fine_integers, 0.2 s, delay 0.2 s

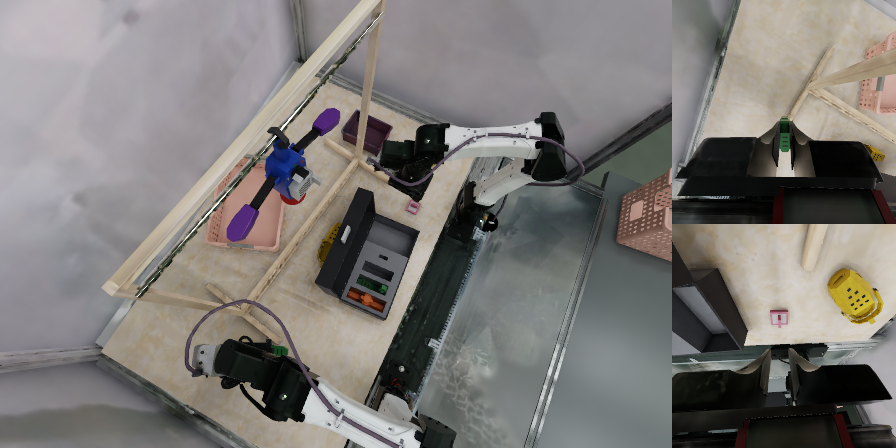R 174 -236 112, 1 -2 -100, 0 -100 2, 30. L 363 345 187, 63 18 -76, 38 -92 9, 14. Camera 206 209 1007, 14 -27 -95, -89 -46 0
17372,-23569,11182,31229,-45,160,2966,36310,34489,18703,-28332,-6061,-10784,1391

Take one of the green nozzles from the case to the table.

17378,-23571,11194,31232,-43,180,2982,48437,43374,14589,-27050,-4058,-12970,0
